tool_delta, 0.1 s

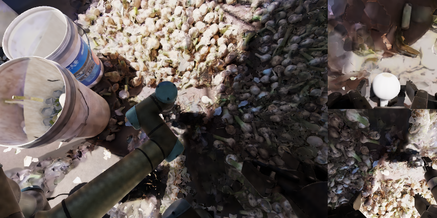R 226 326 -31, 3 87 48, -100 0 6, 88. L -14 716 152, -5 100 -1, -25 0 97, 69. Camera 747, -2 97 23, 100 2 0

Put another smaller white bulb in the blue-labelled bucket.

L500500505501500500460
